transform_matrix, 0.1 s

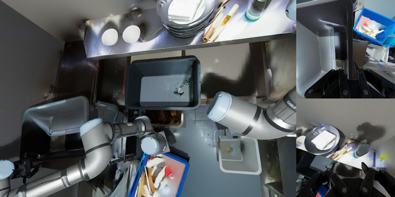R 371 -362 721, 50 0 -87, -2 -100 -1, 87. L 96 879 487, 15 -3 -99, -97 16 -15, 37. Camera -3 -1 1206, 29 21 -93, -27 -92 -29
right matrix: 0.868 -0.016 0.496 0.371 -0.018 -1.000 -0.002 -0.362 0.496 -0.007 -0.868 0.721; gripper: 0.087
left matrix: -0.167 -0.974 0.149 0.096 -0.986 0.165 -0.031 0.879 0.006 -0.153 -0.988 0.487; gripper: 0.037

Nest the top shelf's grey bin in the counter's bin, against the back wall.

left matrix: -0.165 -0.975 0.149 0.096 -0.986 0.162 -0.030 0.878 0.005 -0.152 -0.988 0.479; gripper: 0.045
